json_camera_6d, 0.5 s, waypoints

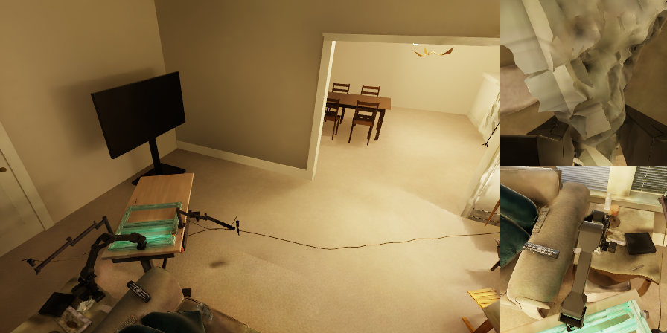R -1082 928 1793, -2 88 47, -85 -27 46, 20. Camera 1856, 0 -86 -51
{"arm": {"position": [-1.082, 0.928, 1.793], "rotation": [-0.532, 0.389, -0.752, -0.847, -0.269, 0.459], "gripper": 0.020}}

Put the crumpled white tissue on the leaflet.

{"arm": {"position": [-1.083, 0.908, 1.782], "rotation": [-0.532, 0.389, -0.753, -0.847, -0.268, 0.459], "gripper": 0.013}}
